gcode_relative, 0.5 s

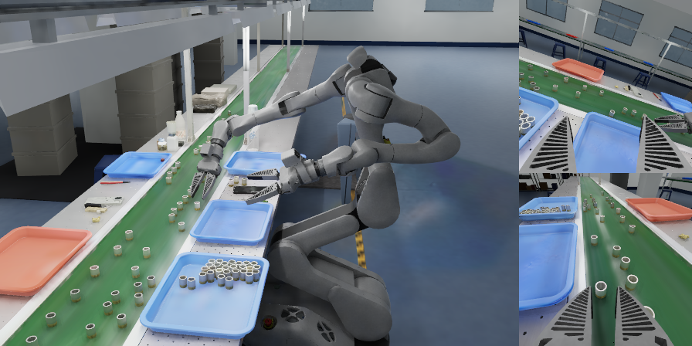R 617 -29 45, 15 77 -62, 98 -19 1, 41. L 356 259 201, 94 0 -35, 11 -94 31, 118. Camera 108 1776 819, 13 -93 -34, -99 -14 0

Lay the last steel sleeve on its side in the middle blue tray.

T1 G91 G1 X4.2 Y21.2 Z-20.4 A0.1 B-0.2 C0.1 S36.7
